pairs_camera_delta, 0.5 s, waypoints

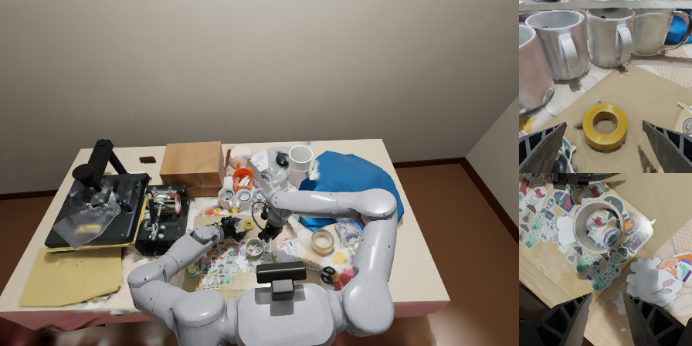R 43 282 1114, -13 71 69, 76 -37 53, 27. L -76 258 1300, 67 -10 73, 63 60 -50, 69. Camera 1214, -3 -62 -79

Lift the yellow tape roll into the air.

R: position x=+0 y=+0 z=+0 grip=+1 | L: position x=+17 y=+8 z=+26 rotation rx=+0.0 ry=-0.1 rz=-0.2 grip=-41
